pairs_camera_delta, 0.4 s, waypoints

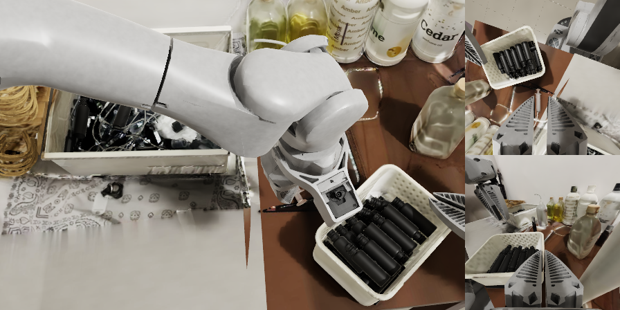R 327 75 846, -60 -32 73, 73 -58 35, 5. L 101 52 807, 7 33 94, -89 45 -9, 32. Camera 894, 0 -44 -90

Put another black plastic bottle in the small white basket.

R: position x=+0 y=+2 z=+1 rotation rx=-0.3 ry=+0.1 rz=-0.1 grip=-4 | L: position x=-142 y=-80 z=+36 rotation rx=+3.3 ry=+4.7 rz=+17.3 grip=+2
